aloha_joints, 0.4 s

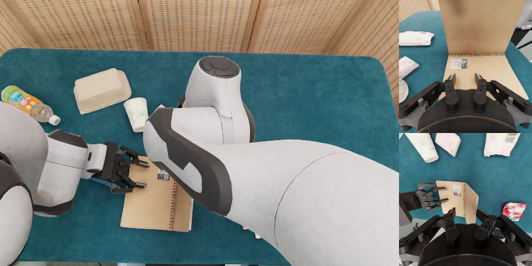R joints 26 0 1 -140 21 131 -32, 372 1 154, -23 18 -96, -2 -98 -18, 56. L joints -14 19 16 -149 -77 125 120, 362 136 24, -3 -74 -67, -100 4 -1, 50. Camera 172 -29 865, 37 0 -93, 3 -100 1
[-0.236, 0.339, 0.277, -2.592, -1.347, 2.181, 2.101, 0.59, 0.460, 0.006, 0.023, -2.443, 0.364, 2.289, -0.561, 0.65]

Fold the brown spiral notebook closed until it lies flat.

[-0.241, 0.164, 0.274, -2.743, -1.328, 2.120, 2.080, 0.59, 0.497, 0.058, 0.061, -2.359, 0.350, 2.254, -0.444, 0.66]
